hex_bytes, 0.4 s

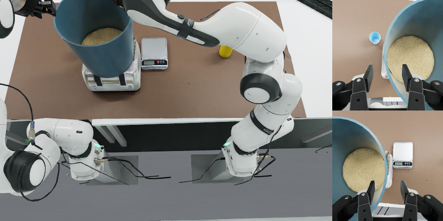R -119 651 653, -12 93 34, 99 11 6, 51. L -419 647 619, 7 88 46, 99 -11 7, 50. Camera 1154, 1 93 36, 100 -1 0

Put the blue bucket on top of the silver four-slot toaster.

7F87FE7FA8008008006CA8017FE8058008008006E3
